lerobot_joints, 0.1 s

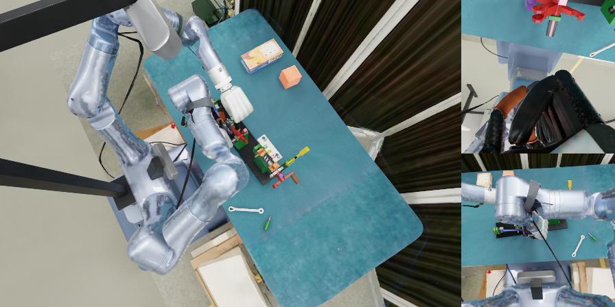R joints 114 -76 57 -76 105 106 8, 315 32 283, 76 45 -47, -1 -71 -70, 31, tips -37 93 115, -59 119 140, -43 77 79, -57 76 66, -73 78 56. L joints -96 -50 16 -82 -52 -59 -245, 334 38 280, -58 -12 -81, 23 -97 -2, 32, tips 14 93 121, 35 126 142, 30 83 80, 44 81 69, 59 84 56. Camera 197 -224 1051, 12 20 -97, 87 -50 0
{"right_j1.pos": 113.5, "right_j2.pos": -75.9, "right_j3.pos": 56.8, "right_j4.pos": -75.6, "right_j5.pos": 104.6, "right_j6.pos": 106.3, "right_j7.pos": 7.7, "right_grip.pos": 31, "right_thumb_x.pos": -37.1, "right_thumb_y.pos": 92.9, "right_thumb_z.pos": 115.4, "right_index_x.pos": -58.6, "right_index_y.pos": 119.0, "right_index_z.pos": 140.1, "right_middle_x.pos": -42.6, "right_middle_y.pos": 77.1, "right_middle_z.pos": 78.7, "right_ring_x.pos": -56.9, "right_ring_y.pos": 76.2, "right_ring_z.pos": 66.1, "right_little_x.pos": -72.6, "right_little_y.pos": 78.1, "right_little_z.pos": 56.4, "left_j1.pos": -95.7, "left_j2.pos": -49.7, "left_j3.pos": 16.3, "left_j4.pos": -81.8, "left_j5.pos": -52.0, "left_j6.pos": -58.7, "left_j7.pos": -244.8, "left_grip.pos": 32, "left_thumb_x.pos": 13.9, "left_thumb_y.pos": 92.7, "left_thumb_z.pos": 121.0, "left_index_x.pos": 34.8, "left_index_y.pos": 126.4, "left_index_z.pos": 141.9, "left_middle_x.pos": 30.0, "left_middle_y.pos": 83.4, "left_middle_z.pos": 79.8, "left_ring_x.pos": 44.4, "left_ring_y.pos": 81.4, "left_ring_z.pos": 69.3, "left_little_x.pos": 58.5, "left_little_y.pos": 84.3, "left_little_z.pos": 56.3}

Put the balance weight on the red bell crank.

{"right_j1.pos": 113.5, "right_j2.pos": -75.9, "right_j3.pos": 56.8, "right_j4.pos": -75.6, "right_j5.pos": 104.7, "right_j6.pos": 106.4, "right_j7.pos": 7.7, "right_grip.pos": 0, "right_thumb_x.pos": -37.1, "right_thumb_y.pos": 92.9, "right_thumb_z.pos": 115.5, "right_index_x.pos": -58.6, "right_index_y.pos": 119.1, "right_index_z.pos": 140.1, "right_middle_x.pos": -42.6, "right_middle_y.pos": 77.1, "right_middle_z.pos": 78.7, "right_ring_x.pos": -56.9, "right_ring_y.pos": 76.2, "right_ring_z.pos": 66.1, "right_little_x.pos": -72.5, "right_little_y.pos": 78.1, "right_little_z.pos": 56.4, "left_j1.pos": -95.6, "left_j2.pos": -49.6, "left_j3.pos": 16.3, "left_j4.pos": -82.0, "left_j5.pos": -52.0, "left_j6.pos": -58.7, "left_j7.pos": -244.6, "left_grip.pos": 39, "left_thumb_x.pos": 14.0, "left_thumb_y.pos": 92.6, "left_thumb_z.pos": 121.2, "left_index_x.pos": 34.8, "left_index_y.pos": 126.9, "left_index_z.pos": 142.0, "left_middle_x.pos": 30.0, "left_middle_y.pos": 83.5, "left_middle_z.pos": 79.7, "left_ring_x.pos": 44.4, "left_ring_y.pos": 81.4, "left_ring_z.pos": 69.2, "left_little_x.pos": 58.5, "left_little_y.pos": 84.3, "left_little_z.pos": 56.3}
